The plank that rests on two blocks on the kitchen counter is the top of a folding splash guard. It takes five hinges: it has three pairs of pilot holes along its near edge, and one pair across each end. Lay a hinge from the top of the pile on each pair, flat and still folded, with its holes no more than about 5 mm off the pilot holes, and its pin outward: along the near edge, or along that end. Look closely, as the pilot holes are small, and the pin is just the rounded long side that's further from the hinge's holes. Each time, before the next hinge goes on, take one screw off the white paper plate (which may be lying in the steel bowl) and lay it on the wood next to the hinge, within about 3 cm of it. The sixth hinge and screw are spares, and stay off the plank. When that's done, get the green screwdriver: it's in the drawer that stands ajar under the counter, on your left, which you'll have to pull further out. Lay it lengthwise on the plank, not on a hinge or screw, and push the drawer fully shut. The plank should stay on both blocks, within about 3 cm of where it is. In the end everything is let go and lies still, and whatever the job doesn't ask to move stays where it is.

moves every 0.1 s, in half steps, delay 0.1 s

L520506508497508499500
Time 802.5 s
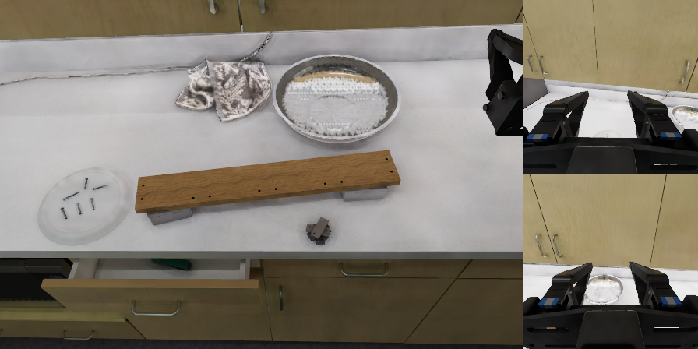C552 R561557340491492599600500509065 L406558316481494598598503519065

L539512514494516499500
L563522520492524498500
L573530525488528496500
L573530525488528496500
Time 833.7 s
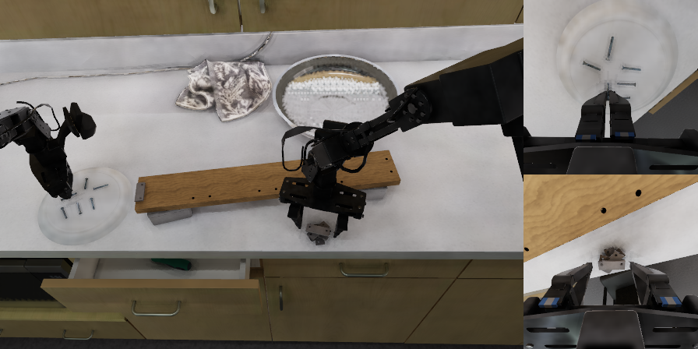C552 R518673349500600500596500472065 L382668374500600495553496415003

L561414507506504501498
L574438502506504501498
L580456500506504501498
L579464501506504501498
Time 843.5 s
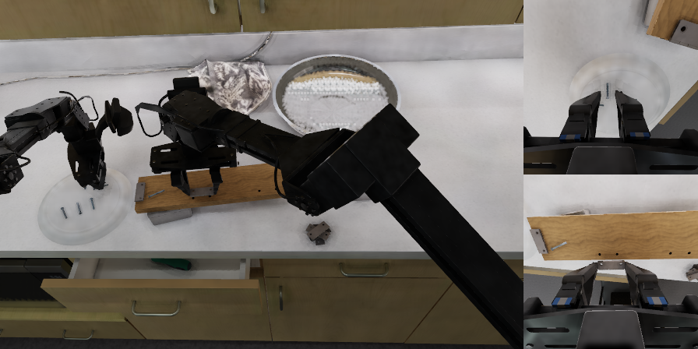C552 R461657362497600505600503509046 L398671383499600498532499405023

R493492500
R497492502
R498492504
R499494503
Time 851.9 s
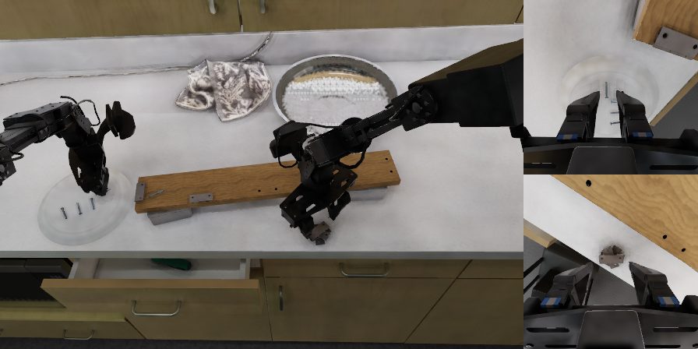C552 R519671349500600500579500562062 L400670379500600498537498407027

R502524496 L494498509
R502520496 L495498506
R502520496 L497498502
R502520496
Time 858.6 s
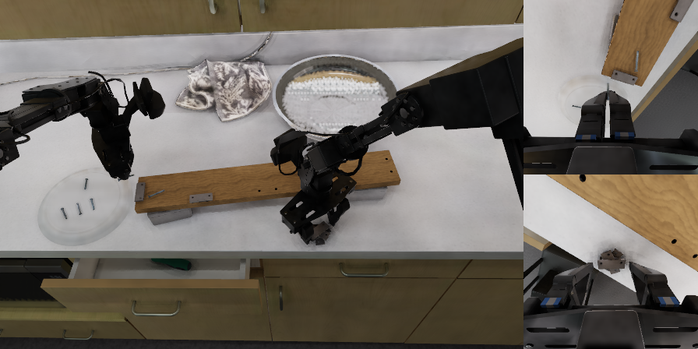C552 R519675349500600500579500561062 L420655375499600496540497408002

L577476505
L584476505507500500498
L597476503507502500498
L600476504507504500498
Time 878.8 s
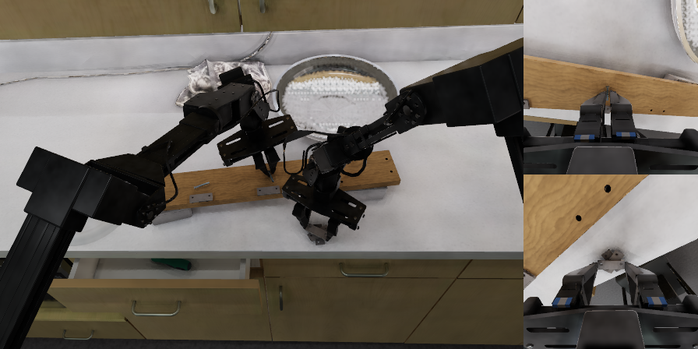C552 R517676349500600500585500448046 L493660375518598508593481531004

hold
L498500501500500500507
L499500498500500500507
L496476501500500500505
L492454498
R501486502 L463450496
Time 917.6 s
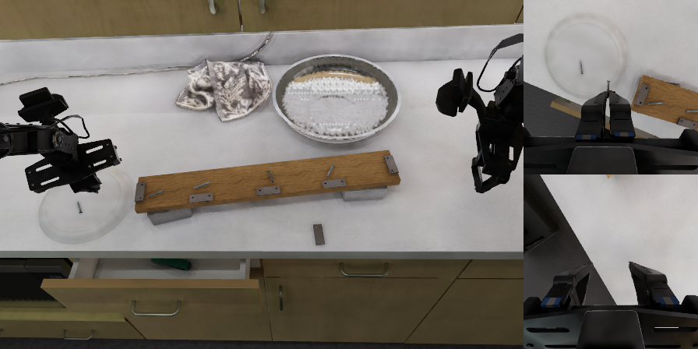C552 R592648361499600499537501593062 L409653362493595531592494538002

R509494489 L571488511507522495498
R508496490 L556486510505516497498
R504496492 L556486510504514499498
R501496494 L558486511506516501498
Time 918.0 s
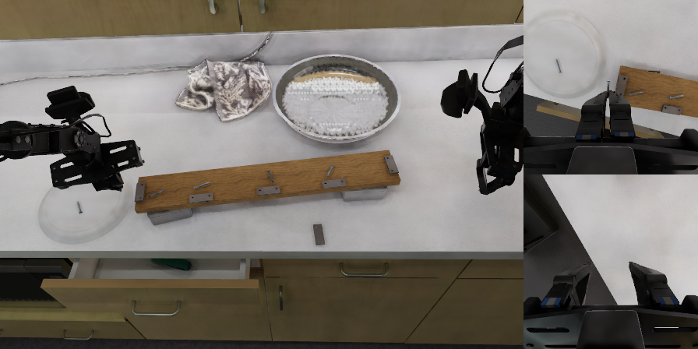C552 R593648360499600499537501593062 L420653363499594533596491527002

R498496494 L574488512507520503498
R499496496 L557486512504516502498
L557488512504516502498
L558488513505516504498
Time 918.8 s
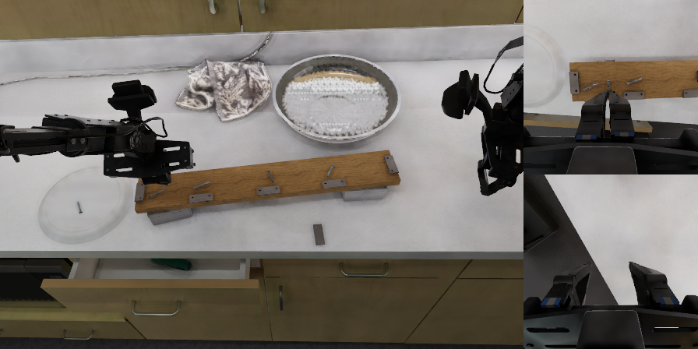C552 R593648359499600499537501593062 L444651365505593536600493505002

L571500514506520501498
L558498513504516502498
L556498514504516502498
L560500517506516501498
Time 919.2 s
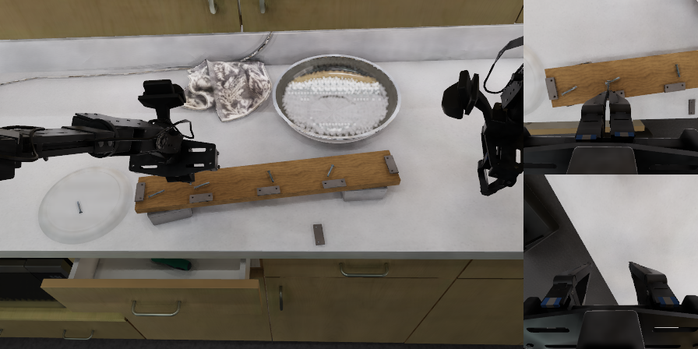C552 R593647359499600500537501593062 L455651366508592537600494495002

L572498516506520501498
L555496513506516501498
L558496513506516501498
L563498517507518500498
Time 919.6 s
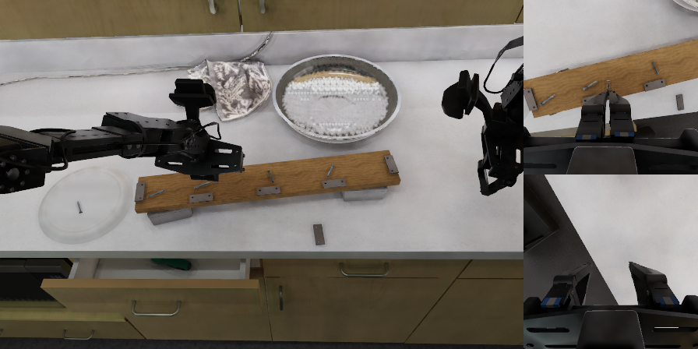C552 R593647359499600500537501593062 L466651367512592538599494484002

L575498516508520502498
L556496514507514500498
L559496515507516500498
L564494519509518499498
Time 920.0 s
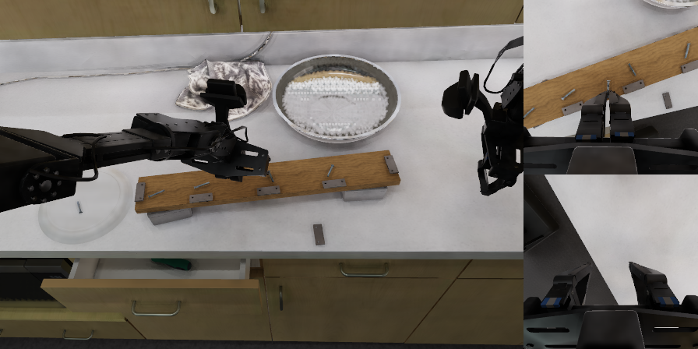C552 R593647359499600500537501593062 L478651368516590540596495473002

L576496518510520500498
L561496514507514500498
L561494514509516499498
L564494519512518499498
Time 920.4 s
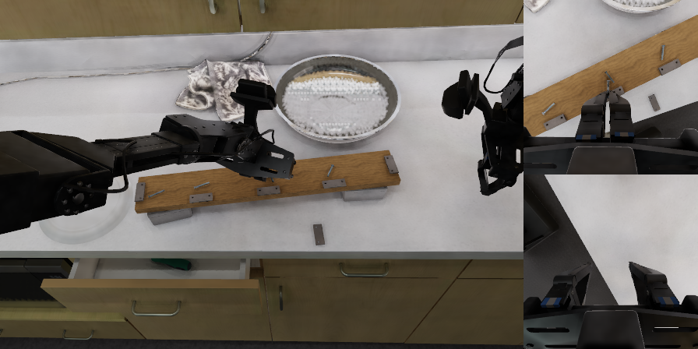C552 R593647359499600500537501593062 L490652369520589541593497463002

L574494519512520499498
L560492517509514499498
L562490515510514498498
L564490519510516498498
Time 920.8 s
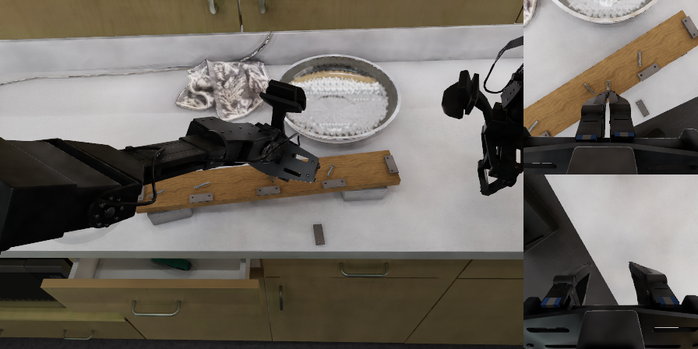C552 R593647359499600500537501593062 L502652371525587543588498453002

L577490520513520498498
L560490517510514498498
L561492514510514498498
L567490519512514496498
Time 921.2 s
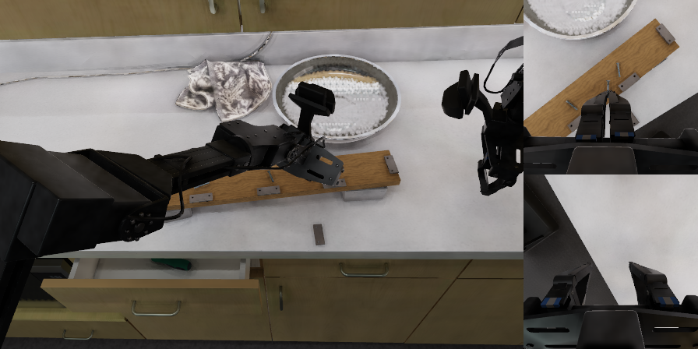C552 R593647359499600500537501593062 L513652372530584545583501444002

L577490520514516495498
L585488517514516493498
L587486517515514490498
L563484517513510491498
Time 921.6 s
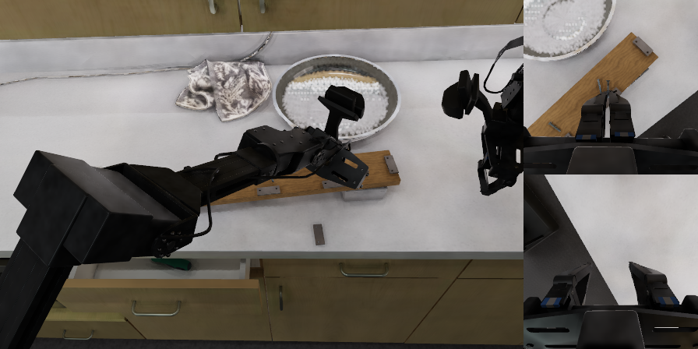C552 R593647359499600500537501593062 L527653373536580547577503436002

L557482519514506488498
L559482522515506483498
L559486522513506481498
L554488518513504481498
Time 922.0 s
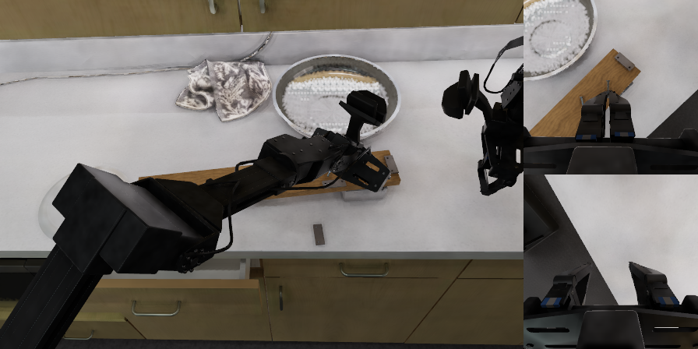C552 R593647359499600500537501593062 L538653374544575550573502432002

L535486515509502489498
L524492517509500492498
L518498519507500493498
L511498516505500494498
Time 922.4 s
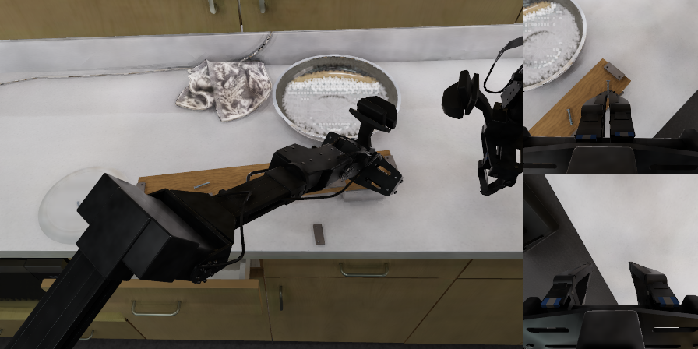C552 R593647359499600500537501593062 L544655375549570551572500431002

L510498515504500495498
L507498514504500495498
L507494514
L506494513
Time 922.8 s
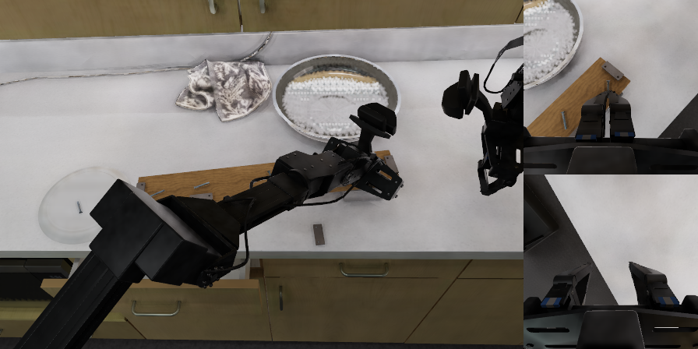C552 R593647359499600500537501593062 L545658375550569551572499430002

L505494514
L505492514
L503492515
L503492515
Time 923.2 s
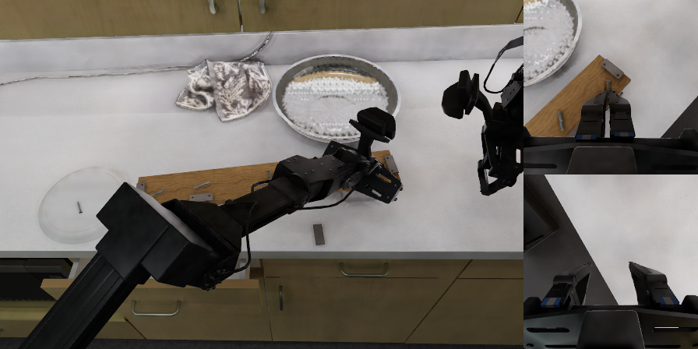C552 R593647359499600500537501593062 L545661375551569551572499430002

L503490515
L502488513
L501488512
L500490510
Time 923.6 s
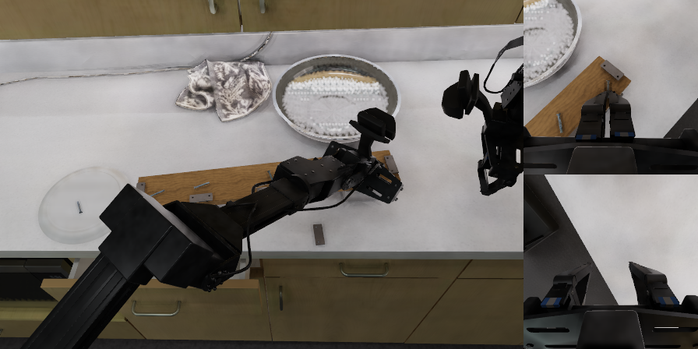C552 R593647359499600500537501593062 L546661376551569552572499430002

L500490510
L500490510
L500490510
L500490510
L499492506
L496496505
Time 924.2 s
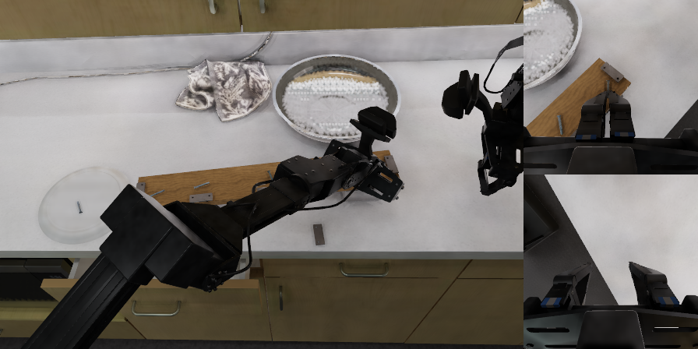C552 R593647359499600500537501593062 L546660376551568552572499430002

L496496505
L496496505
L497496502
L497496502
L497496502
L497496502
hold
L498498504
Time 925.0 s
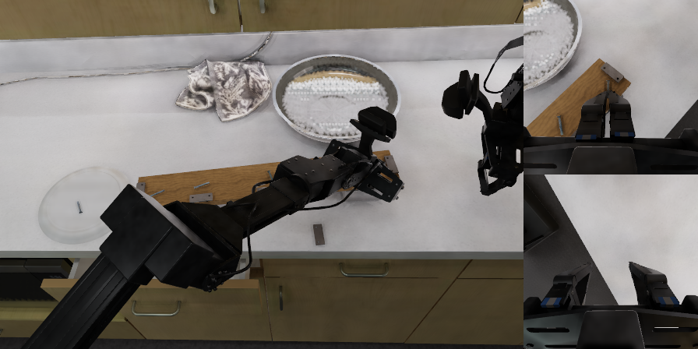C552 R593647359499600500537501593062 L546660376551568552572500430002

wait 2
L503496501
L503496501
L503496501
L503496501
L503496501
L503496501500500500514
L502496499500500500506
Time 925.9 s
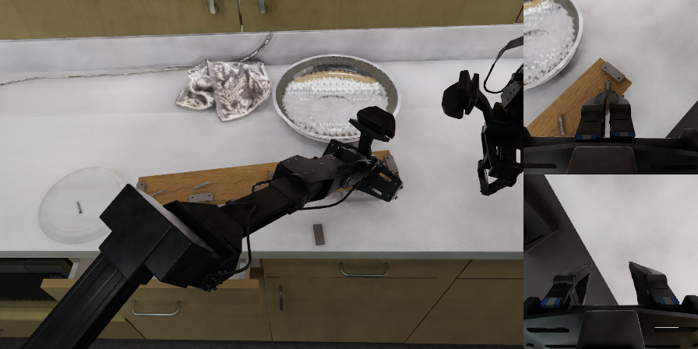C552 R593647359499600500537501593062 L546660376551568552572500430004

hold
hold
hold
hold
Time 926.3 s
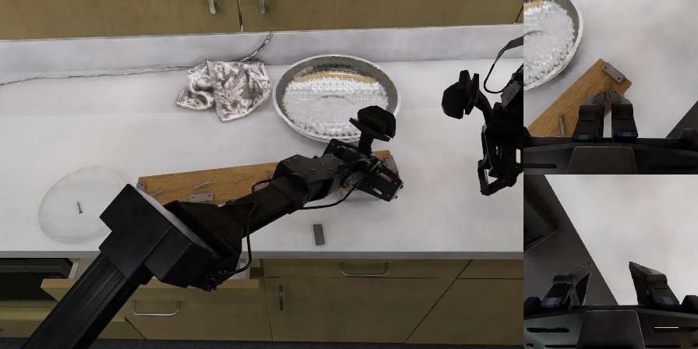C552 R593647359499600500537501593062 L546660376551568552572500430006

hold
L500498500500498500506
L500496500500498500506
L499472498
L493450497
L468454486495502511500
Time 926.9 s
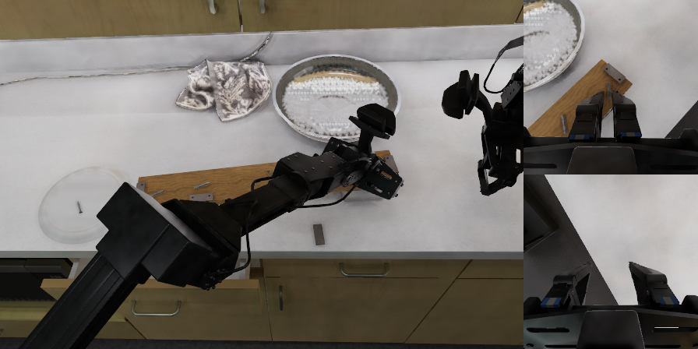C552 R593647359499600500537501593062 L546657376551568553572500431011

L441470475490502521500
L430490473487500526500
L420502476489502527500
L416508473492504527500
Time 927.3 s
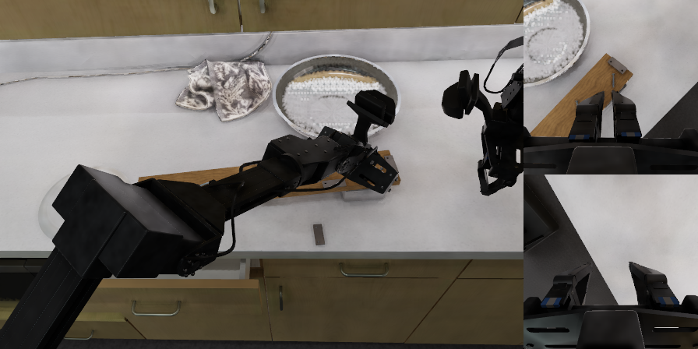C552 R593647359499600500537501593062 L538651372544575549571504430011

L411510470492506527500
L436508479495506521500
L436510479495508518507
L427514473496510522507
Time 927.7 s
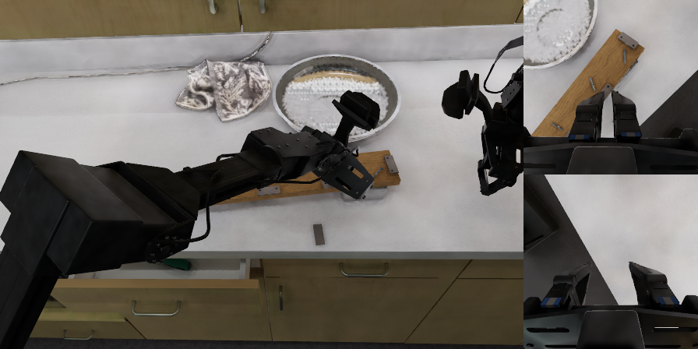C552 R593647359499600500537501593062 L526650368535582545567511427013

L417512468494510523500
L435512477495508518500
L434512478495508518500
L425516472495510521500
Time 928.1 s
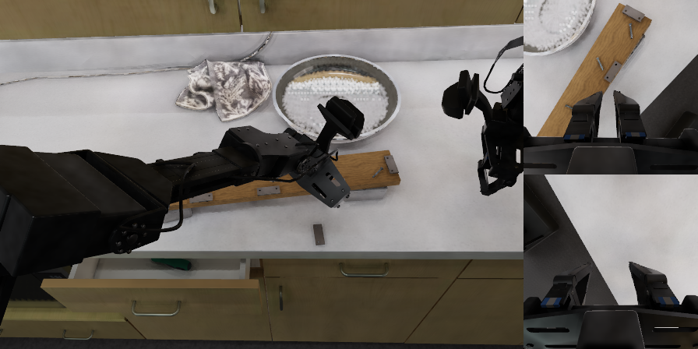C552 R593647359499600500537501593062 L515649364529586542561517423018

L416516466494512523500
L434518475495508518500
L433518474494510516508
L424522468492512520508
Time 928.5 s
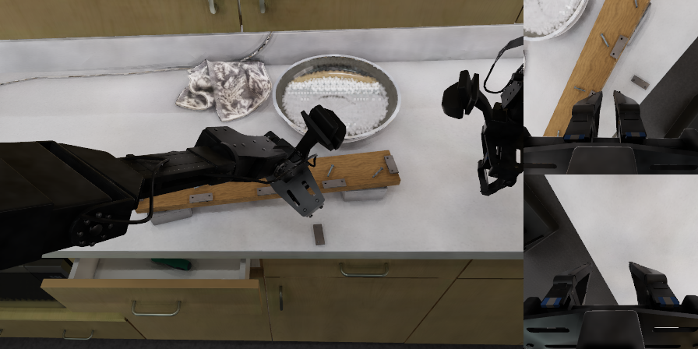C552 R593647359499600500537501593062 L504649360522589539554522419019

L416522466492512523500
L433522474493508517500
L433524471493510517500
L424526465492512520500
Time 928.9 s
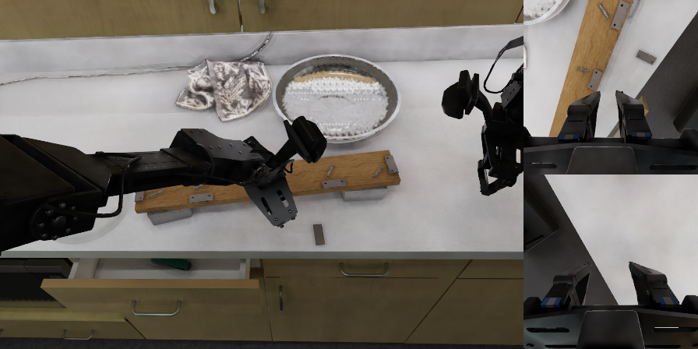C552 R593647359499600500537501593062 L493649356516592536545526414025

L415526462490512521500
L432526472491508516500
L431526470490508517508
L424528465489512520508
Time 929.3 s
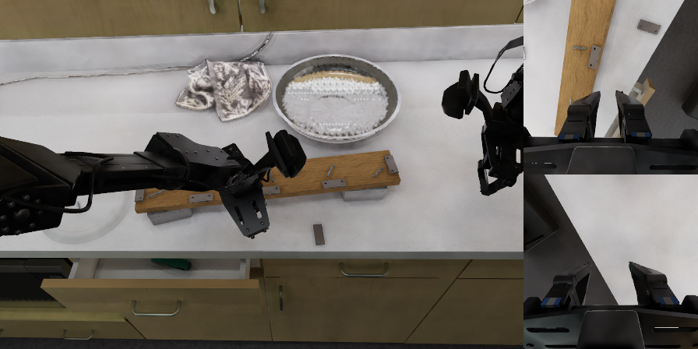C552 R593647359499600500537501593062 L482650352510594533536527411027

L413530458487514524500
L431528468489508520500
L433528466488508521500
L427530461486512522500
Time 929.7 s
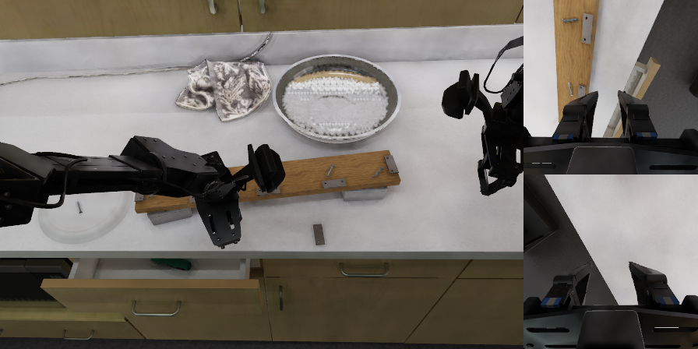C552 R593647359499600500537501593062 L471651349502596529526528408033

L413534456484514526500
L433530466487508519500
L433528464485508520507
L425530459484510523507
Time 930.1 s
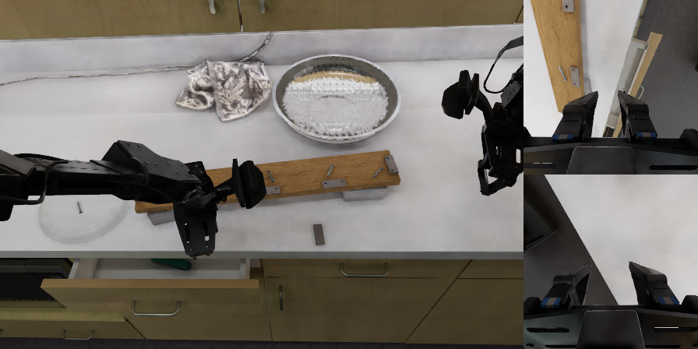C552 R593647359499600500537501593062 L460653345494597525517526405034

L413532456481512525500
L433528464484508519500
L432528462484508519500
L424530458483510521500
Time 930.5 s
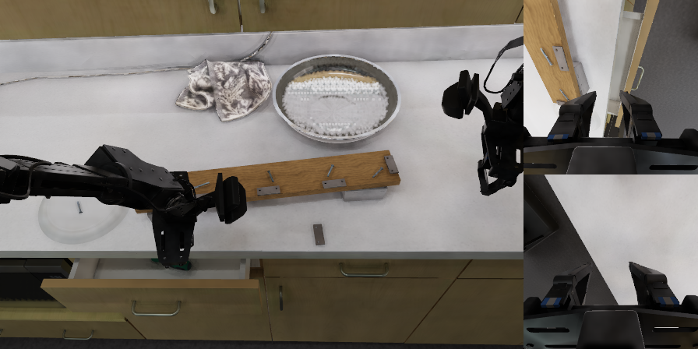C552 R593647359499600500537501593062 L450654341485597520508521403039

L412532451482512523500
L430528459483508517500
L437544461486506515500
L438560460486506515500
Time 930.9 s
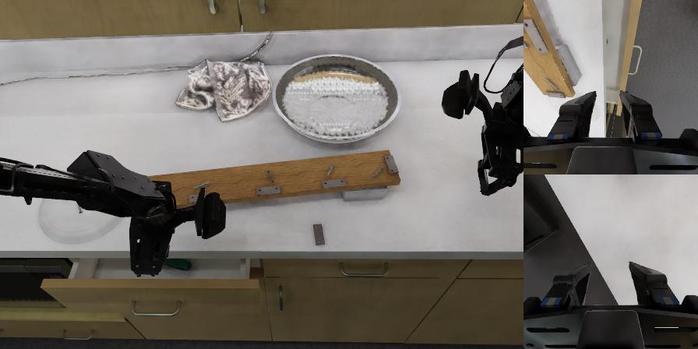C552 R593647359499600500537501593062 L439656337477596517499517401039

L434574454483504514500
L448592456485502510500
L462604463487500506500
L476588466487502506500
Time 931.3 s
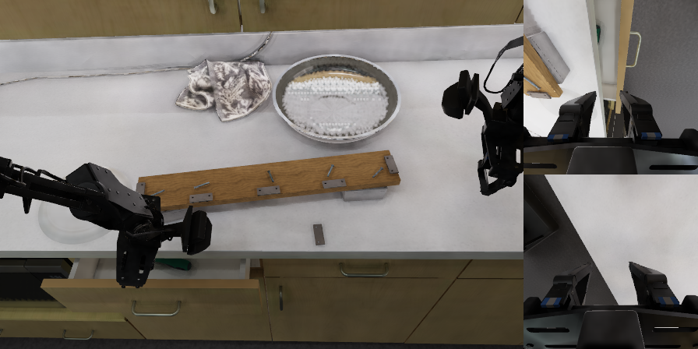C552 R593647359499600500537501593062 L431664335473595515496515401039

L483580468489502505500
L487578475491500504500
L488564476491500504500
L487560475491500504500
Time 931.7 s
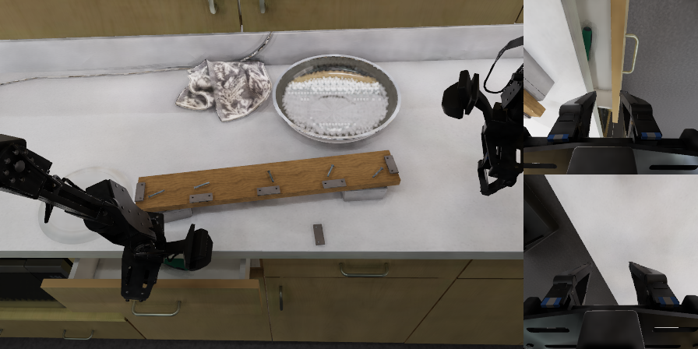C552 R593647359499600500537501593062 L430674334472595514495513401039

L487560475491498504500
L486554473491498504500
L487550475491498504500
L486548473492498503500
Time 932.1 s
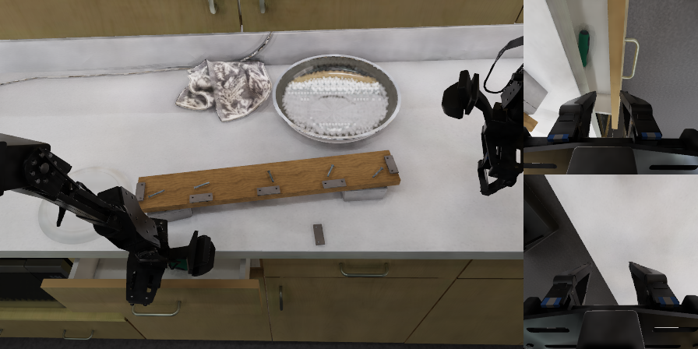C552 R593647359499600500537501593062 L430679334472595514495513401039

L486546473491498504500
L486544473491498504500
L486542473491498504500
L485540471491498504500
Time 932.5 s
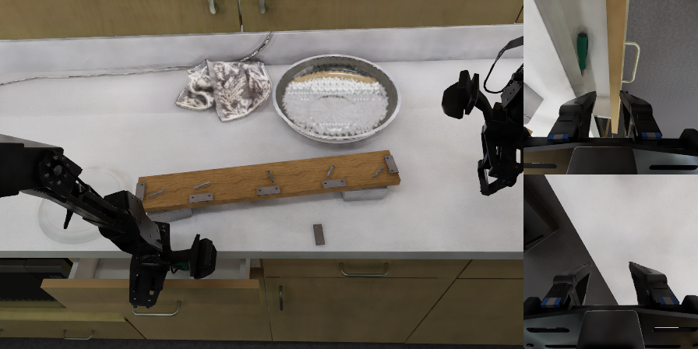C552 R593647359499600500537501593062 L431683335472595514495513401039

L485540471492498503500
L485540471492498503500
L487536470491500504500
L486538466491498504500
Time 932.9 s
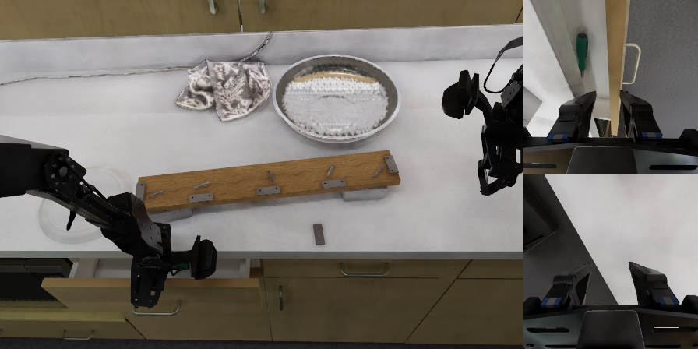C552 R593647359499600500537501593062 L430684335472595515495514401039

L485538464490498502500
L485536464488498504500
L487536463488498504500
L487536463488498504500
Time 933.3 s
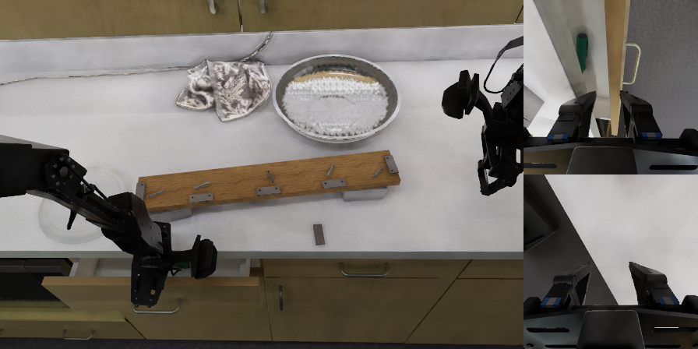C552 R593647359499600500537501593062 L430684336472595515495514401039

L487536463488498504500
L487536463488498504500
L487522460490498502506
L488506462490498502506
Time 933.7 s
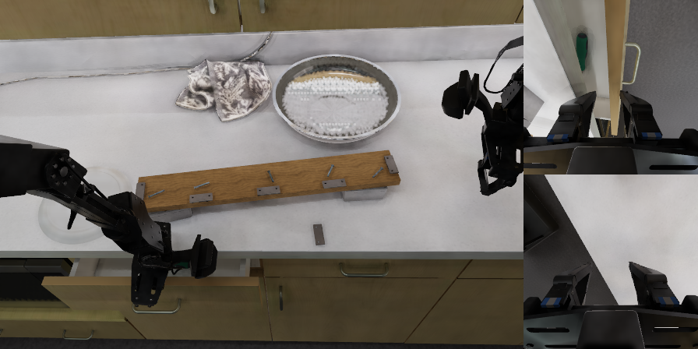C552 R593647359499600500537501593062 L431685336472595515495514401040

L487508463491498504500
L487508468491498504500
L486522469491498504500
L487530470491498504500
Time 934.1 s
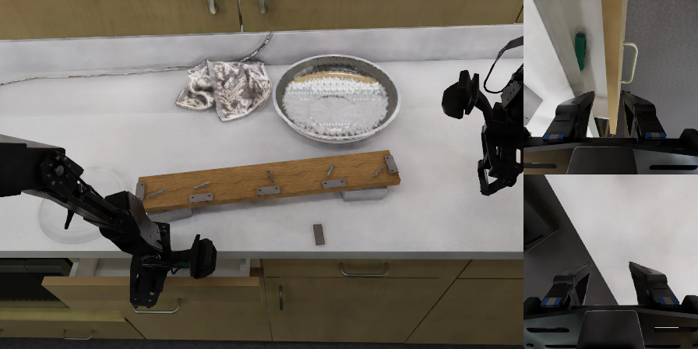C552 R593647359499600500537501593062 L431684335472595514495513401045

L487536470492500506500
L487542468491500504500
L489540459491500504500
L489538452492498503500
